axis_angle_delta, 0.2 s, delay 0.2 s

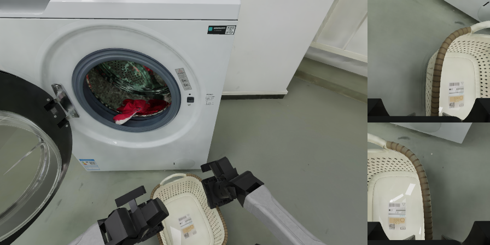R 193 -126 139, 30 23 -93, 35 -93 -12, 41. L 113 99 143, 44 -8 -90, 36 -90 25, 42. Camera -46 19 852, 69 -4 -73, -3 -100 2

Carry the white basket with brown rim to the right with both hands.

right position: 0.8 0.1 0.6; rotation: 0.34 -0.94 0.00 2.7; gripper: 4.3
left position: 0.2 -0.6 0.4; rotation: -0.81 -0.36 -0.46 2.2; gripper: 4.2
